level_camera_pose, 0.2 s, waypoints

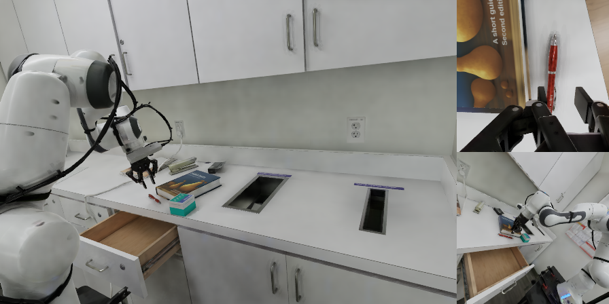R -393 410 1056, 14 99 10, -76 17 -63, 37. Camera 497, -3 28 96, 99 12 0
R402602514514599510424517437037

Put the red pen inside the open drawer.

R403614515513599511423517439036
